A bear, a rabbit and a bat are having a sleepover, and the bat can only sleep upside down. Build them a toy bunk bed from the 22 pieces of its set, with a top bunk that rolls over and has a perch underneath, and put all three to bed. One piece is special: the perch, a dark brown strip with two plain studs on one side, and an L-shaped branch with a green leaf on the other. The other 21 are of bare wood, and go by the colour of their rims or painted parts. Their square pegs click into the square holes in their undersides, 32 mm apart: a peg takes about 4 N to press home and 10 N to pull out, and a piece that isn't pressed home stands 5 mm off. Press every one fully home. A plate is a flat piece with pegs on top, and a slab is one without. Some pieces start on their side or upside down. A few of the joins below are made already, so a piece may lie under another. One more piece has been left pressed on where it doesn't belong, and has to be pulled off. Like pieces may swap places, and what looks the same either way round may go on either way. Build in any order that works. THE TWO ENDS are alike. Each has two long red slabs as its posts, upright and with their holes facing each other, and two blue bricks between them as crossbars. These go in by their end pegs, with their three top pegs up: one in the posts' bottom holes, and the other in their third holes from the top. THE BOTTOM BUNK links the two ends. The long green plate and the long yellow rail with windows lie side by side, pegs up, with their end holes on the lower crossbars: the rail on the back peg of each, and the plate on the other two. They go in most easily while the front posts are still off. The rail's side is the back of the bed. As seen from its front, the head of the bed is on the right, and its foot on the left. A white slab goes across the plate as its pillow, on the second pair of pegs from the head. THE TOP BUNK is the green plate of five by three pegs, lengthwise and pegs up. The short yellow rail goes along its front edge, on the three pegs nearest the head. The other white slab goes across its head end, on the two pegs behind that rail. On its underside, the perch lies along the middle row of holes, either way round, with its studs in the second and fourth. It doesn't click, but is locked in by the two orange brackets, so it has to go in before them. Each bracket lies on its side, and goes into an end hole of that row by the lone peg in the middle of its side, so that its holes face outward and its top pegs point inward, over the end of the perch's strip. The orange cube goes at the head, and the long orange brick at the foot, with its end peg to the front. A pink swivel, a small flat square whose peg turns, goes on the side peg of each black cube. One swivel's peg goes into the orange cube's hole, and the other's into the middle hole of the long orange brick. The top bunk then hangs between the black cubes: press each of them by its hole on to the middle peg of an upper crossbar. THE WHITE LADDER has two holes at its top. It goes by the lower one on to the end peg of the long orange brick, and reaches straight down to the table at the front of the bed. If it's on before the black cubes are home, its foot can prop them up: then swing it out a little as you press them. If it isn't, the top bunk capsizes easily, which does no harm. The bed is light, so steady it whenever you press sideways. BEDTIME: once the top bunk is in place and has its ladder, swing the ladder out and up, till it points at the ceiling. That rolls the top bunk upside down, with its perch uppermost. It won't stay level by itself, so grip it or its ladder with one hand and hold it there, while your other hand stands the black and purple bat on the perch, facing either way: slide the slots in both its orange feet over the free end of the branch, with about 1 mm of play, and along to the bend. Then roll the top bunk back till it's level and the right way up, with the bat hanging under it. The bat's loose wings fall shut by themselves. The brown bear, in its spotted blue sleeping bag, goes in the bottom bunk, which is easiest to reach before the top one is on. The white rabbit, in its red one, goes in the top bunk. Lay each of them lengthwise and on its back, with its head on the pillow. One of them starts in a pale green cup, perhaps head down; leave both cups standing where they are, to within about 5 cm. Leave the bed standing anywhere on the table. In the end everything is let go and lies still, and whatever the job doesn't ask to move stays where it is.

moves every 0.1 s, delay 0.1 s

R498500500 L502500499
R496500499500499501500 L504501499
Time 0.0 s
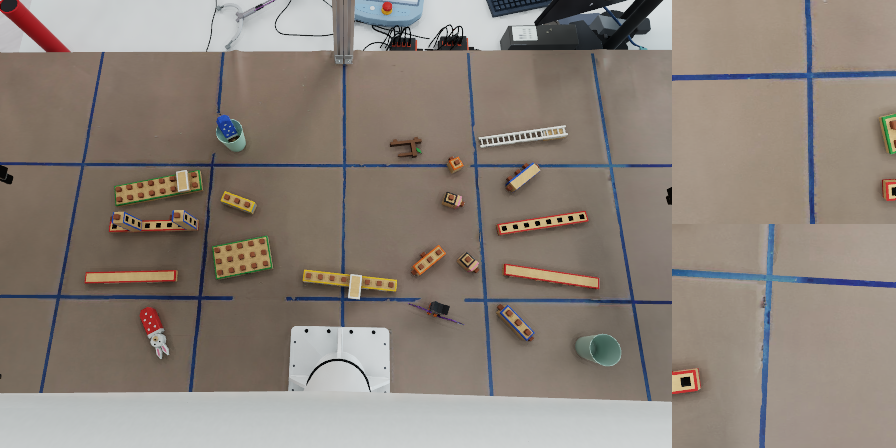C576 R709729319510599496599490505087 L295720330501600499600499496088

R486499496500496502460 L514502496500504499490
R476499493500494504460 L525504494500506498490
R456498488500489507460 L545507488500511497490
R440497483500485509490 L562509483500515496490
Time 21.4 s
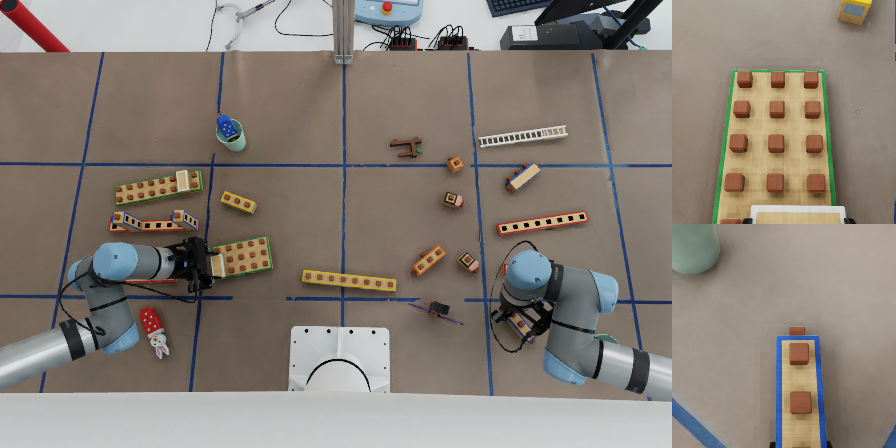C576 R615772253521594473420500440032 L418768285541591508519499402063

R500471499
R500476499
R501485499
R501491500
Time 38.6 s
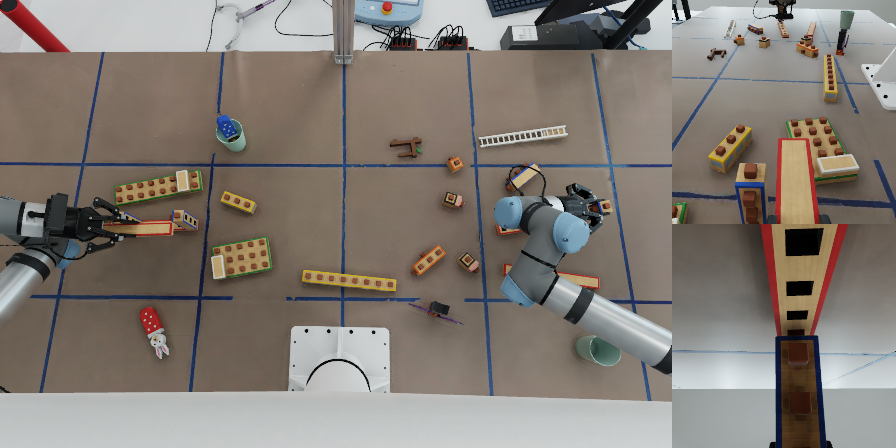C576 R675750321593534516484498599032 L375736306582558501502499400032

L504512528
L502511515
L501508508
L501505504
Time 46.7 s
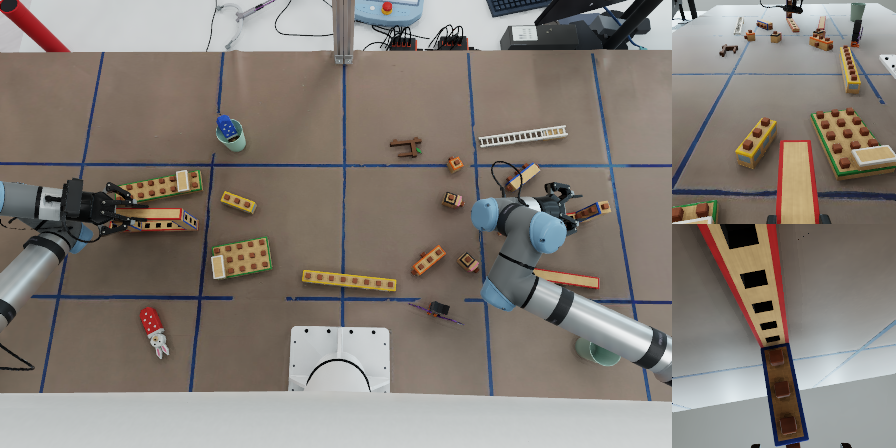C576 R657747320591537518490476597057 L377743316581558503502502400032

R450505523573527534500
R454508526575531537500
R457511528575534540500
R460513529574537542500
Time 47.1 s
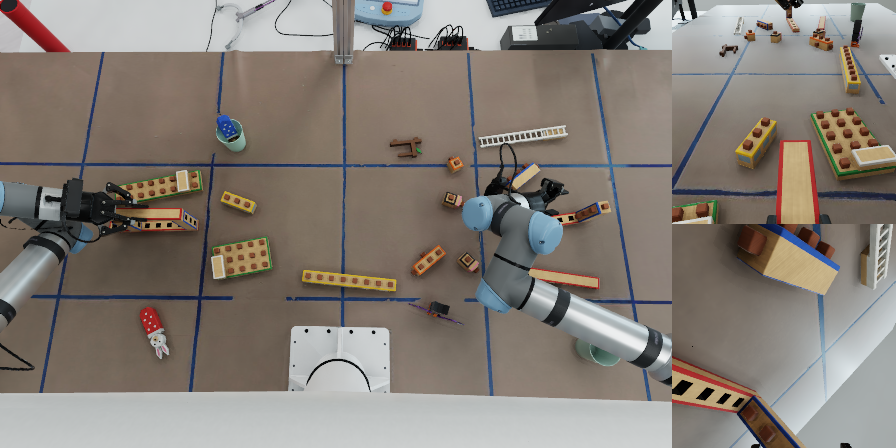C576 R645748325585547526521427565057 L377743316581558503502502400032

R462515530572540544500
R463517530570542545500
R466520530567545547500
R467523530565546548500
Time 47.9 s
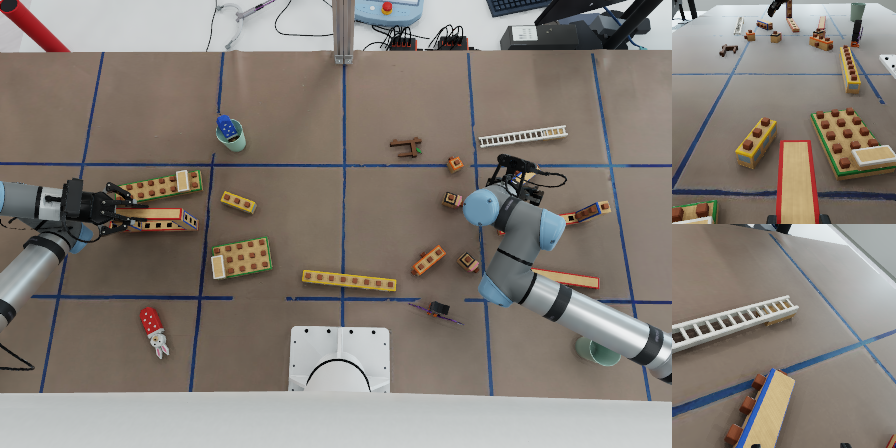C576 R629758339564566539573463443057 L377743316581558503502502400032

R487518513524523525500
R492512508516516517500
R496507505509509510500
R498504503505505505500
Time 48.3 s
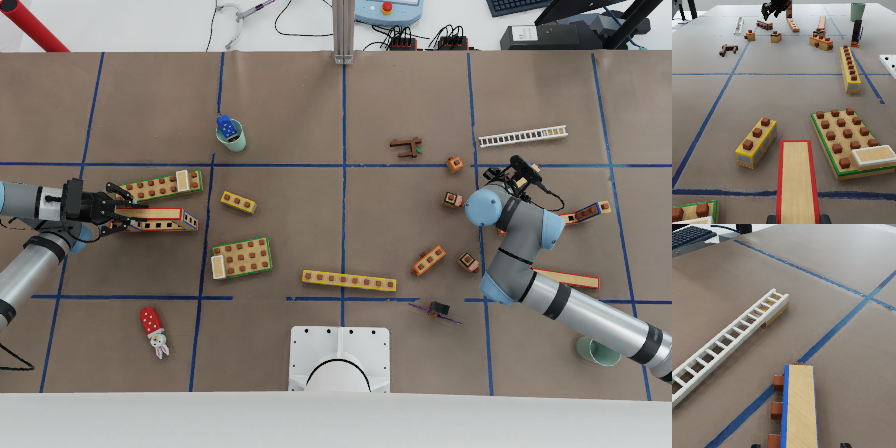C576 R625762343557571542564495423057 L377743316581558503502502400032

R499502502502503502500
hold
hold
hold
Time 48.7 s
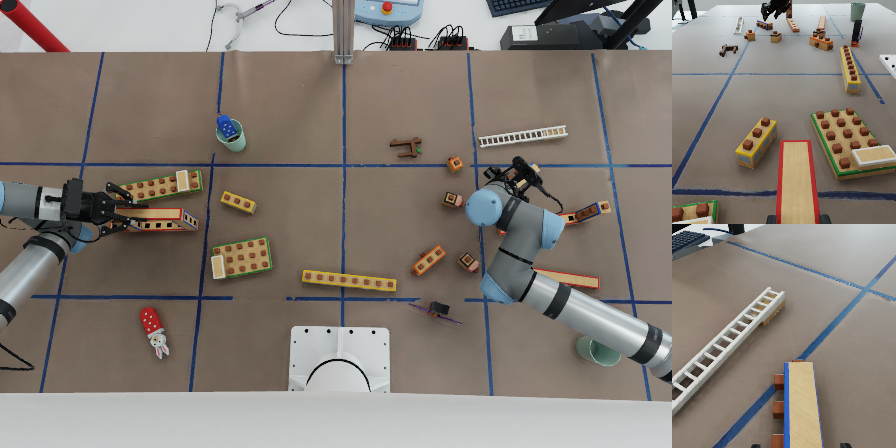C576 R625763343556571543561499421057 L377743316581558503502502400032

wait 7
L500501500
L500502500
L500503499
L499504499
L499504499
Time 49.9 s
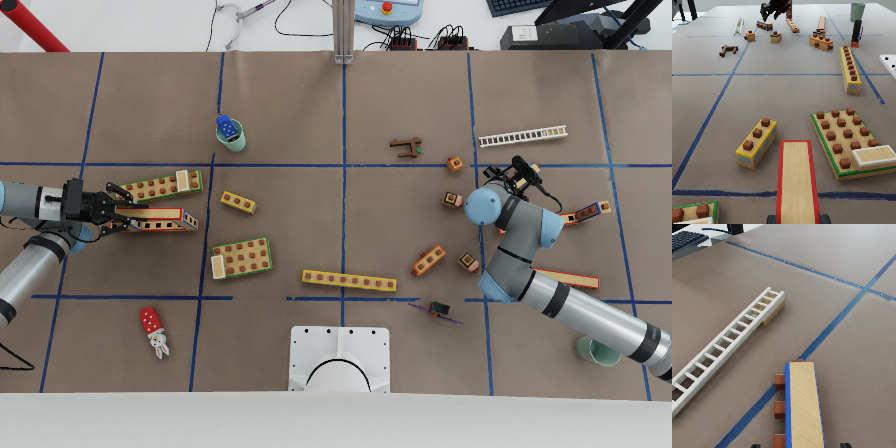C576 R624763343556571542561499420057 L377743316582558503502503400032

L499505499
L498506498498499501490
L498507498
L498507498
L498508498
L498508498
L498508498
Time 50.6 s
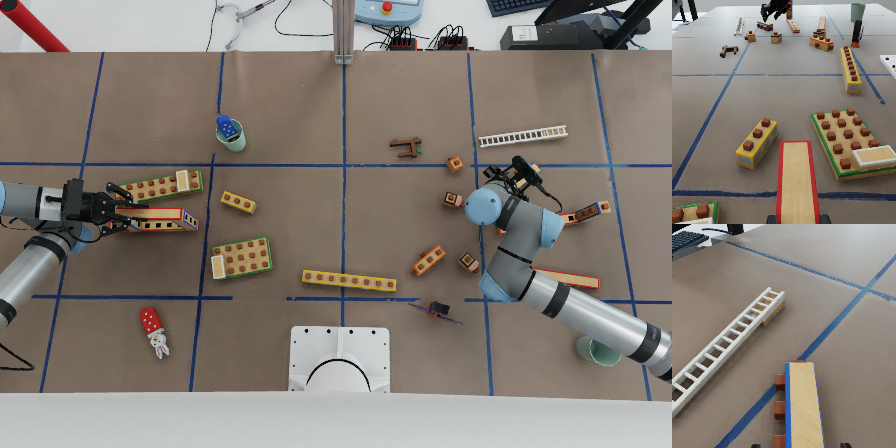C576 R625763343556571542561499420057 L377743316582558503502502400032

L498508499
L499506499
L500504499
L500502499
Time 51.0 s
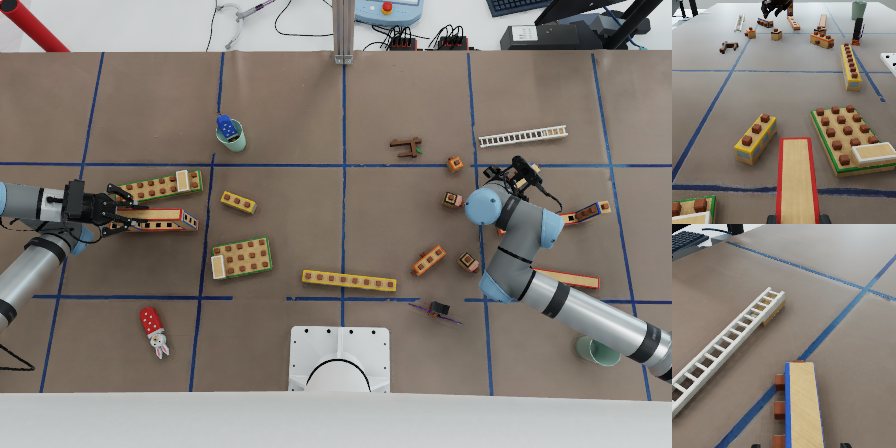C576 R625763343556571542561499420057 L377745315581558503502502400032

hold
hold
hold
hold
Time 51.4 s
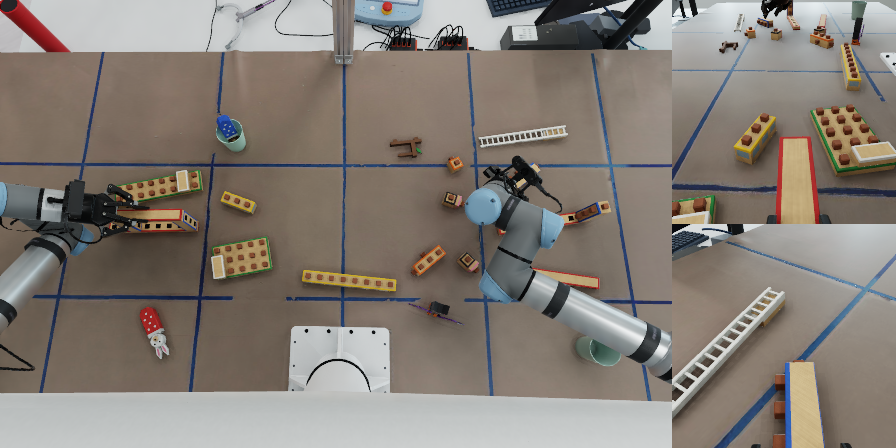C576 R624763343556571542561499421057 L377745315581558503502502400032

hold
L499502498
L499502497
L499502497
L499503497
L498504497
L498504497498499501490
L498505497
L498505498
L498505498
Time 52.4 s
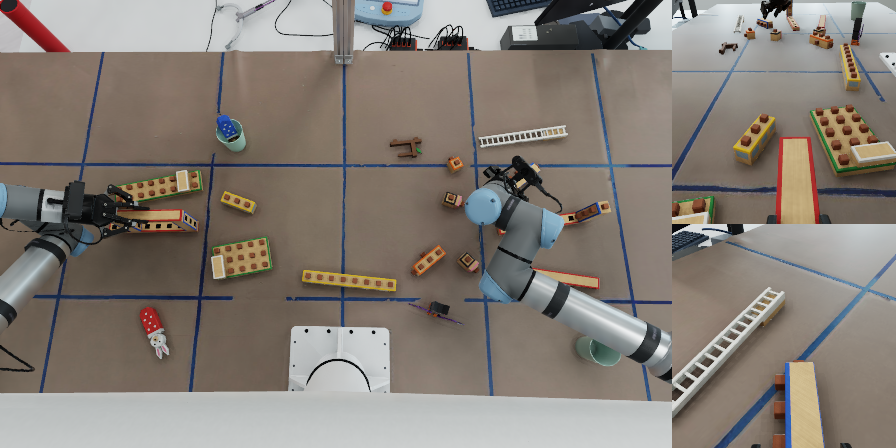C576 R624763343556571542561499420057 L377745315581558503502502400032

L498505498
L498505498
L498505498
L498505498
L498505498
L498505498
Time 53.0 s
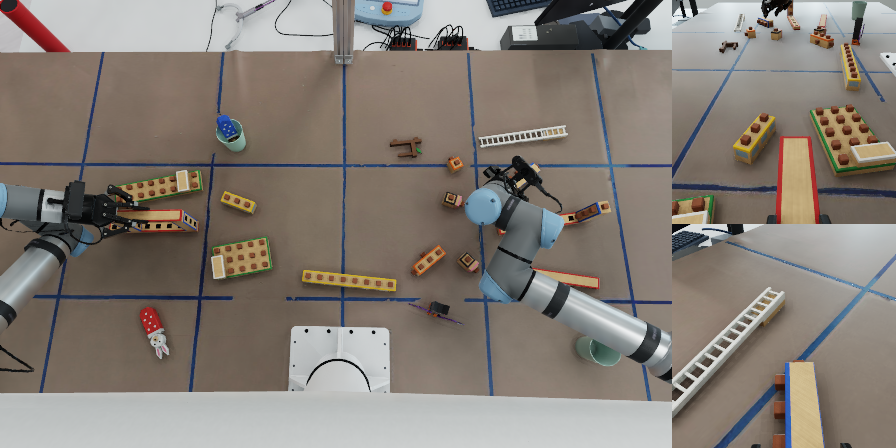C576 R624763343556571542561499420057 L377745315581558503502501400032

L498504498
L498505498
L498505499
L498505499
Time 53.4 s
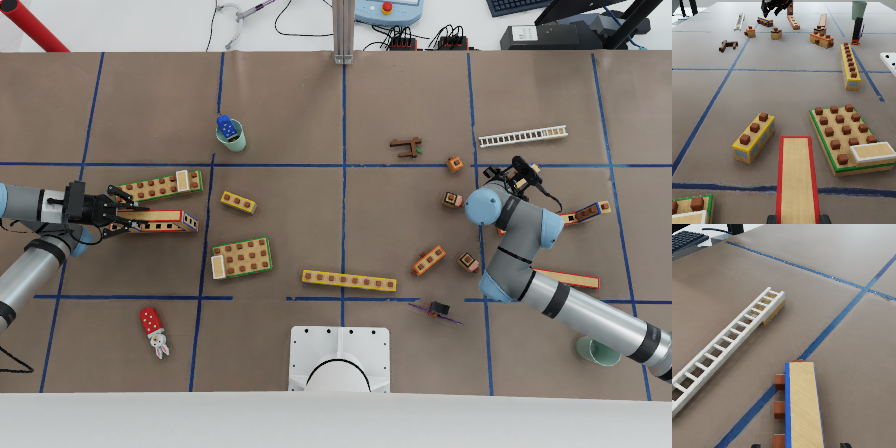C576 R624763343556571542561499420057 L377745315581558503503501400032

L498504499
L498504499
L498504499
L498504499
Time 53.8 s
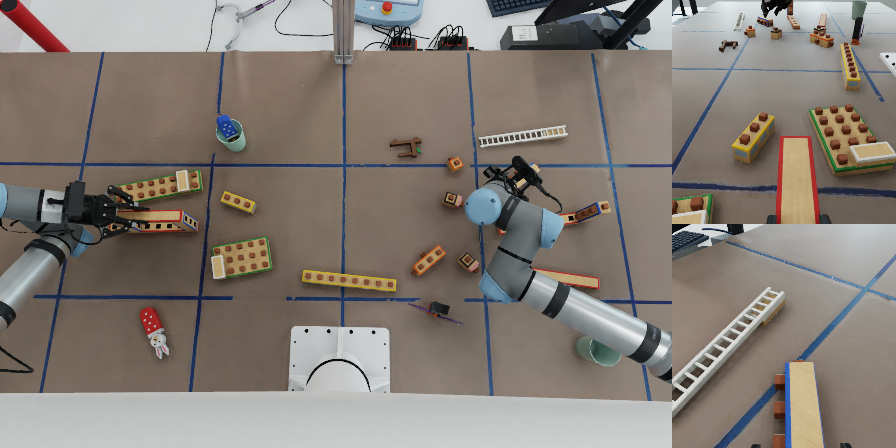C576 R624763343556571542561499420057 L377745315581558503503501400032

L498504499
L498504499
L498504499
L498504499
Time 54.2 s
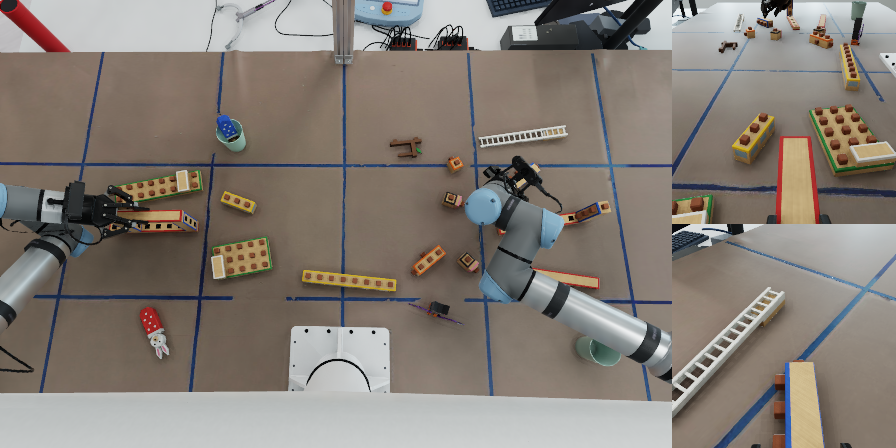C576 R624763343556571542561499420057 L377745315581558503503501400032

L498504499
L498504499
L498504499
L498504499
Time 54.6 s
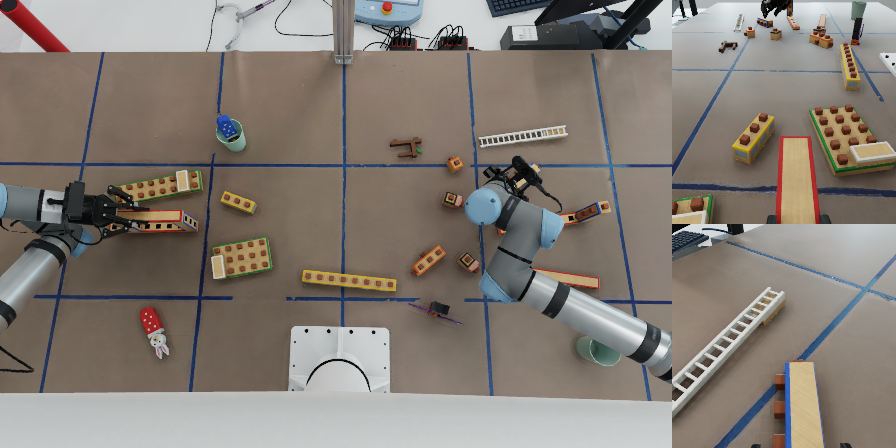C576 R624763343556571542561499420057 L377745315581558503502501400032

R502500501 L498504499
R503501502 L499503500
R508503506500499501500 L500499499
R514506511 L500495498500499501490
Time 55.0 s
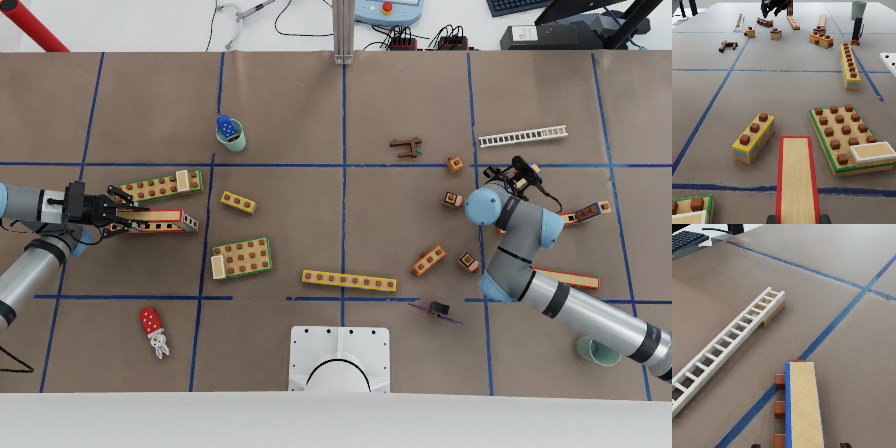C576 R624763343556571542561499421057 L377745315581558503502501400032

R522511516 L506486494502499502490
R527516520 L512477491505499503490
R528520520 L526468493510502505490
R527523520500499500500 L539462495514504507490
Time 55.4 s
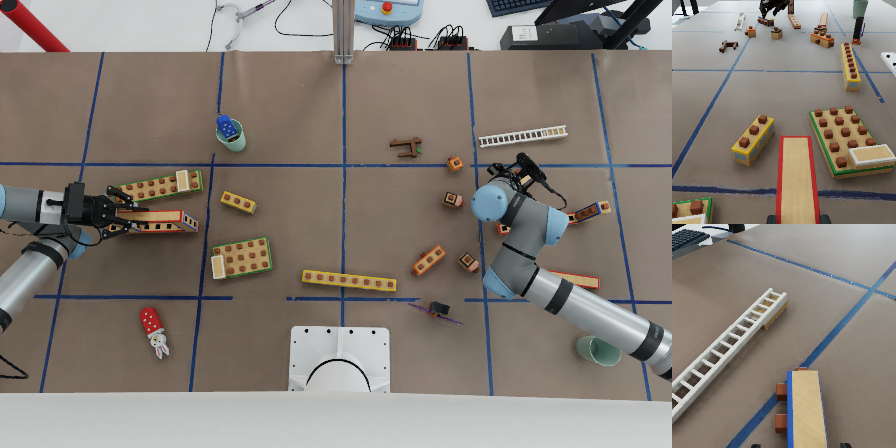C576 R628765347555571543561500421057 L378743314580559504503503400032

R523522517 L554460502519507509490
R520520514 L564459508522510511490
R515515510 L571463515524511512490
R510511507 L575466520525512513490
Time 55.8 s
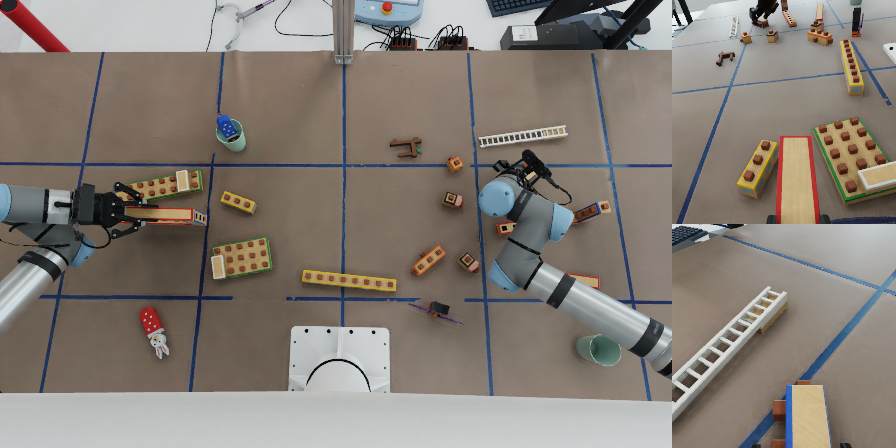C576 R634771351555571543562500421057 L390734314577564509497517401032

R506507505500500500492 L577472524525513515490
R504504503500500500492 L578477528526513517490
R502502502500500500460 L577484530525513519490
R502501502500500500460 L577488533525513521490
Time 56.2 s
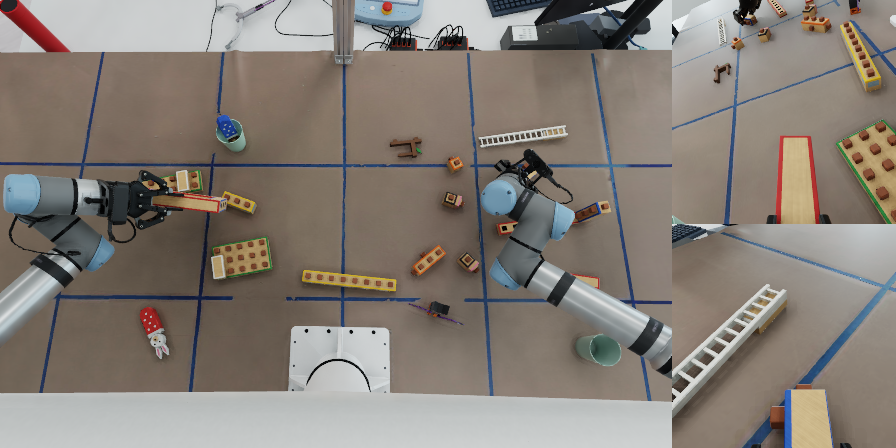C576 R636773352555572543562500422054 L409727320570570516484536408032

R501501501500500500460 L575496534524513523490
R501500501500500500460 L574501535524512525490
R501498501500500500460 L571508534523512528490
R501496501500500500460 L569514534522512530490
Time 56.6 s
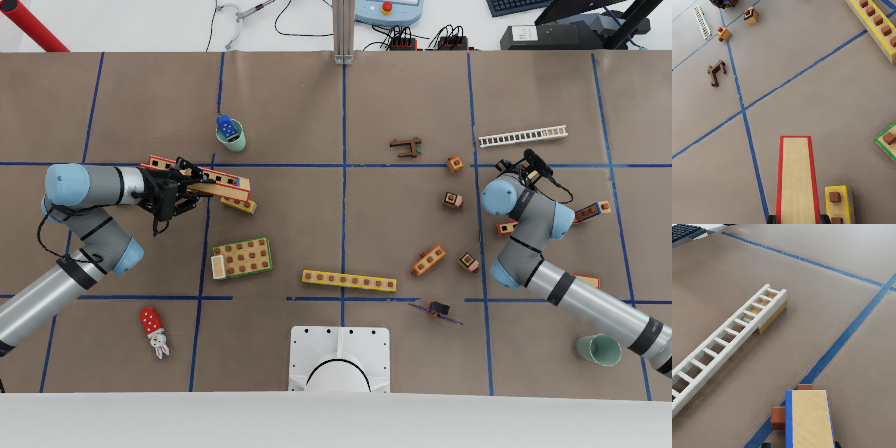C576 R636773352555572543562500422043 L427726328558577524467550420032

R501487501500500500460 L566519531520512533490
R501478500 L564524529518512535490
R501471500 L562527525516512538490
R502466500 L561529521515512539490
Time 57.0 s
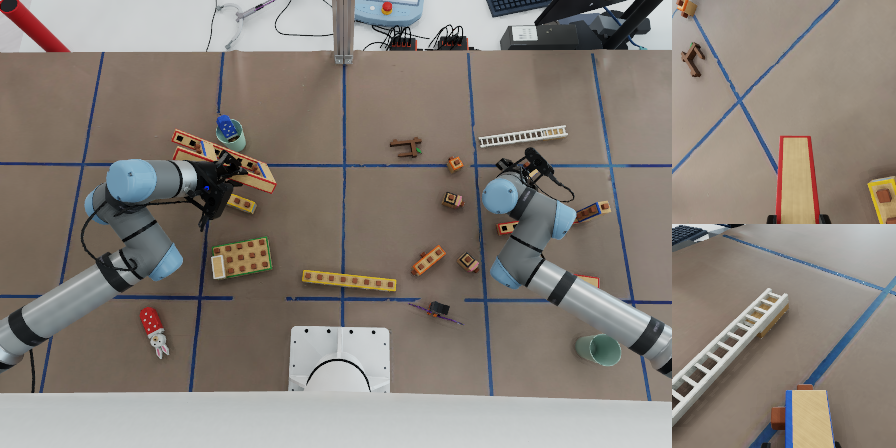C576 R636770353555572543562500422043 L444731336539585534447551433032

R502471500 L561529516513511541490
R502476500 L561529511512511541490
R502485500 L562528505510510542490
R501491500 L564526500509510541490
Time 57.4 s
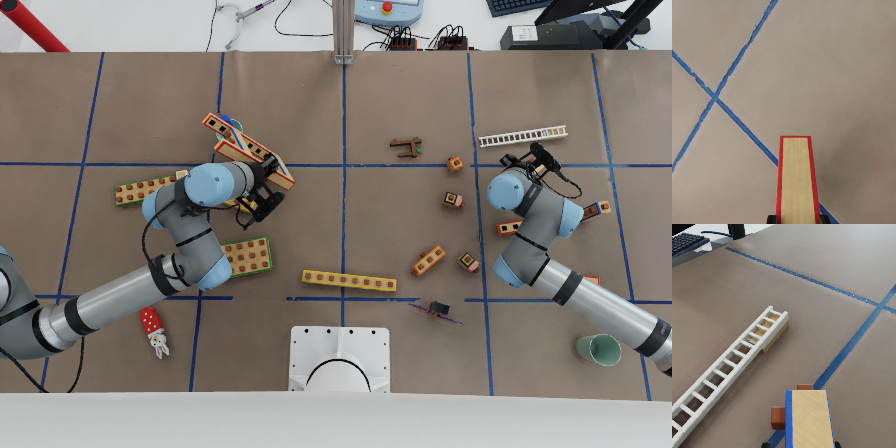C576 R636764353555572543562500422043 L459739341513590542426537444032

R501495500 L564522495508509539490
R501497500 L564519491507509537490
R501498500 L555517490506507530490
R502499500 L547517489504505525490
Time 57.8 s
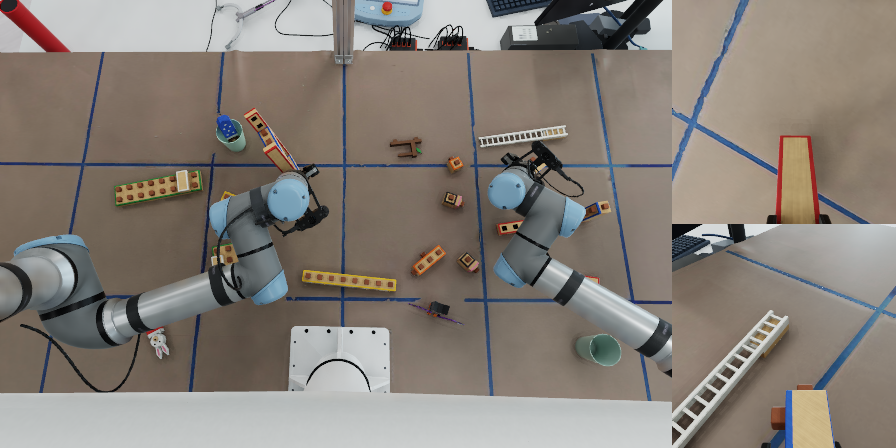C576 R636762353555572543562500422043 L474745341488587548413514452032

L532514492503503517490
L521511494502502510490
L511507497501501506490
L506504498
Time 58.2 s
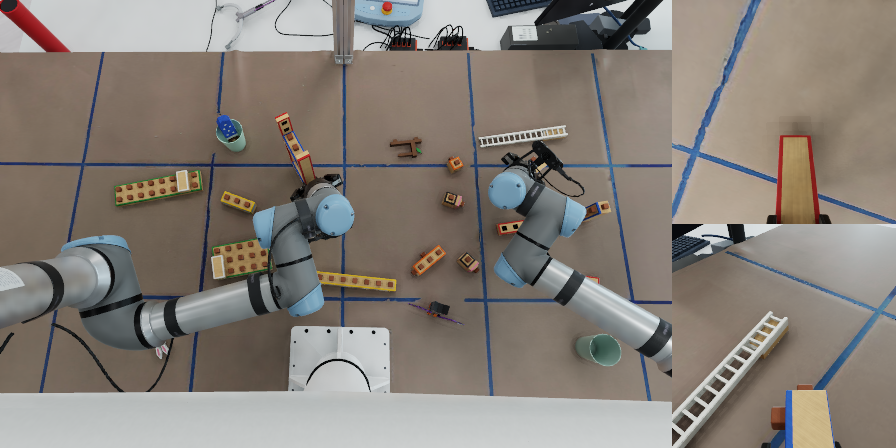C576 R636762353555572543562500422043 L483749338475582551410501456032

L502502500
hold
hold
hold
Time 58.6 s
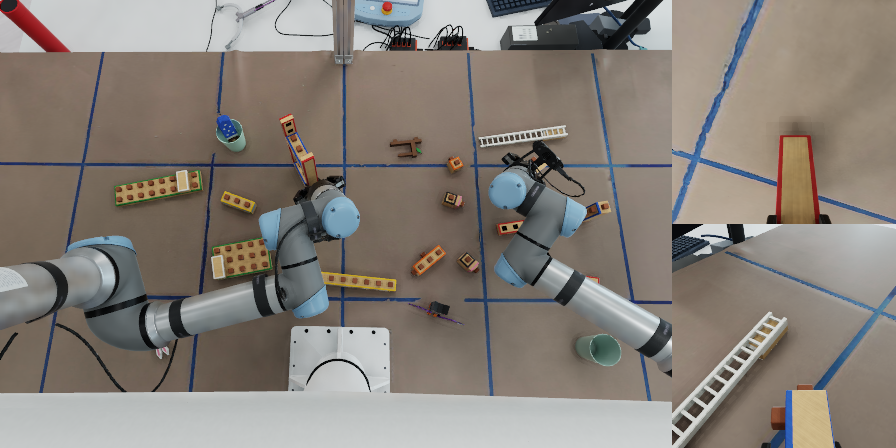C576 R636762353555572543562500422043 L484750338474582552410499456032

hold
R500500499 L500499501
R500500498498500500490 L500498502
R499498494492499499490 L500497503501498500490
R499496490485497499490 L499497505501497500490
R498491482473494500490 L499496506502497499490
R497488475463491500490 L498497506502497499490
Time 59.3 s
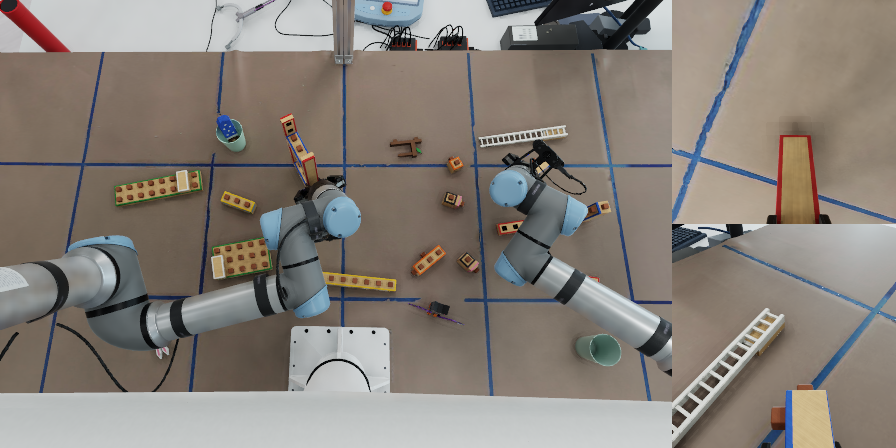C576 R637762351555574539563495422043 L484749338473581552411499455032

R496483466453486503490 L499497505
R495480459446483505490 L499498504
R494477454442479509490 L499498503
R494475450440476513490 L499499502
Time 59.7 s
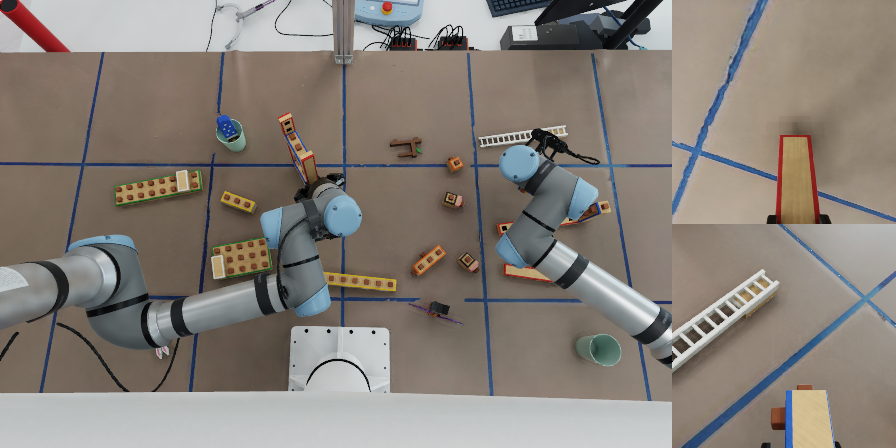C576 R637759344551584515570469436043 L484749339473581552411500454032

R493475448440474519490 L499499502
R493475448441474523490 L499499502
R493478449444475528490 L499499502
R493479450446476531490
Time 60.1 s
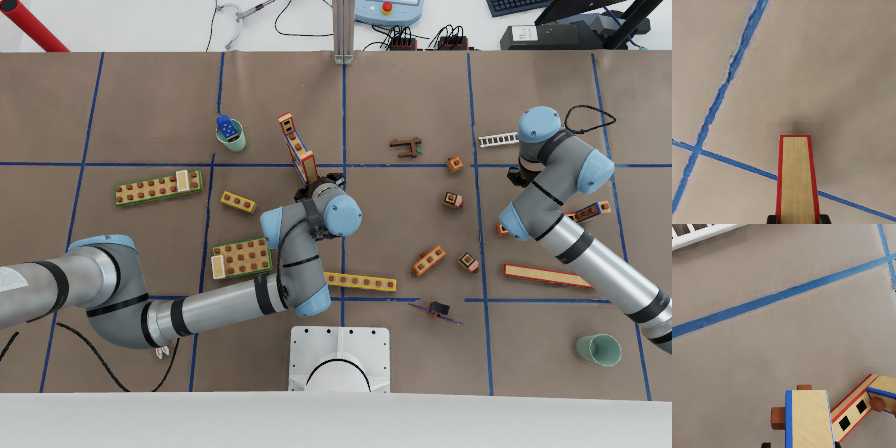C576 R636753331541589480585455472043 L484749339473581552412501453032

R493485455451479534490
R493490458455482535490
R493502466462487533490
R494512471467490530490
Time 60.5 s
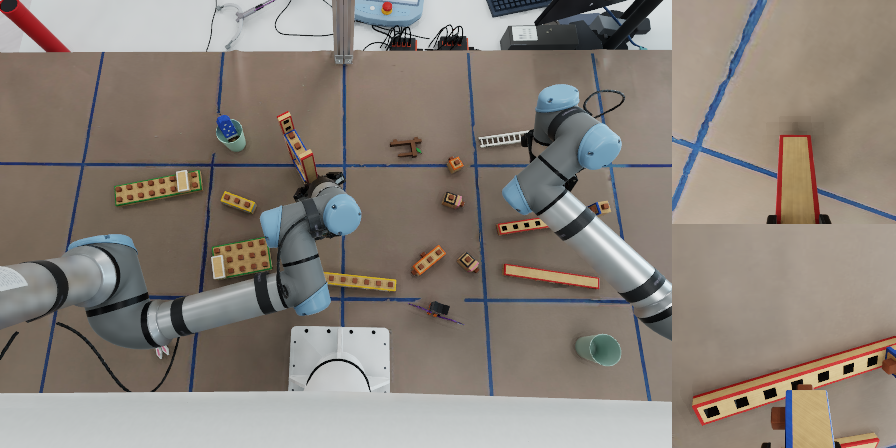C576 R635750320524582448597475506043 L484749340473581552412501453032

R495520481477494522490
R496526488485496514490
R497522494492498508490
R498519496496499504490
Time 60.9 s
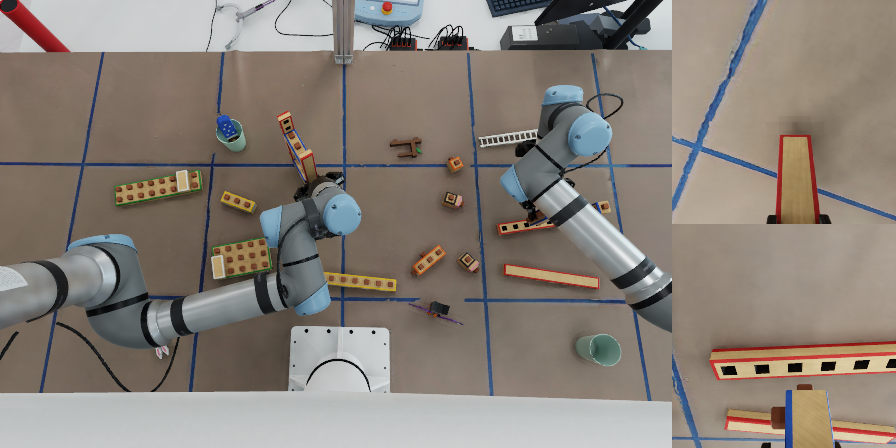C576 R634754314512572432599497515043 L484749340473581553412501453032

R498512498
R498507499
R498504500
R498502500
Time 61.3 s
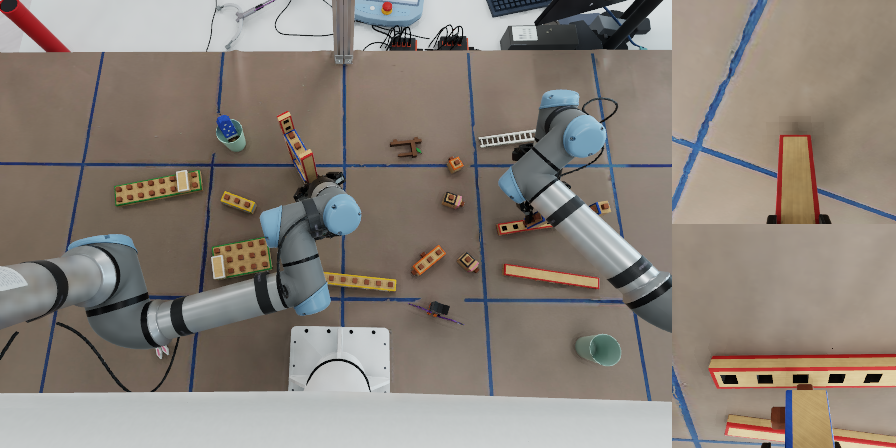C576 R634757314511571430599500515043 L484749340473581553412501453032

hold
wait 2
L500501499
R499501500 L500502499
R499502499 L500505499
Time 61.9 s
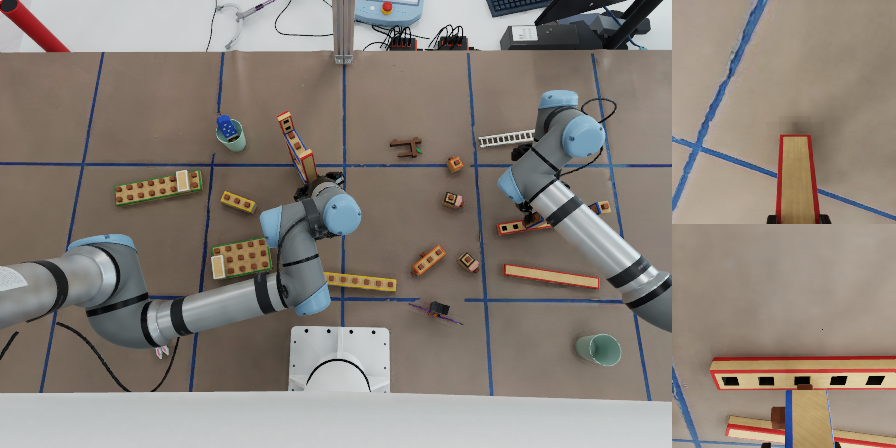C576 R633757314511571430599500516043 L484749340473581552412501453032

R500503499 L500508500500500501490
R500504499499500500490 L500511500
R500504500 L500513500
R501504500 L500512500
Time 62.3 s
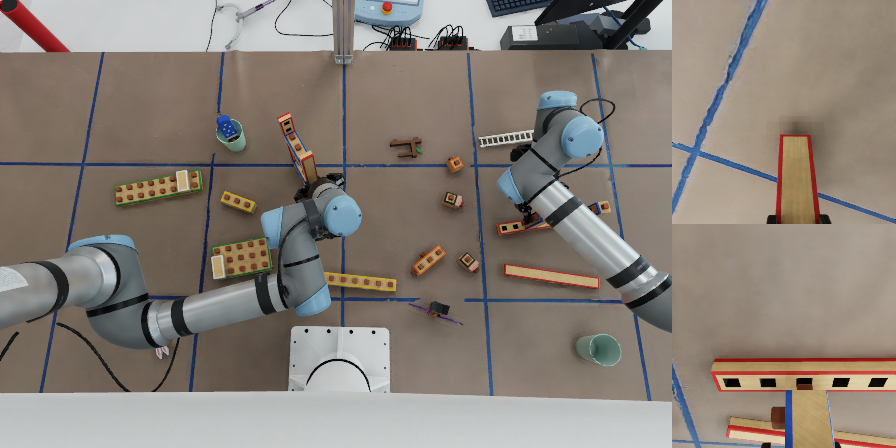C576 R633758314511571430599500516043 L484750340473581552412500453032

R500503500 L500511501
R501502500 L500508501
R501502500 L500506501
R501502500 L500503501500500501514
